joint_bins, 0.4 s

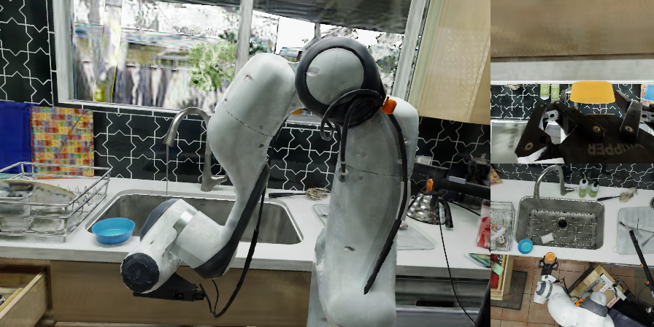R joints 30 -2 -6 -154 -93 116 150, 474 -15 23, 58 -73 -37, 78 62 0, 88. Camera -127 486 473, 60 -77 -24, -77 -63 10

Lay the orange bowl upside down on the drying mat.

127 128 129 128 128 128 128 254
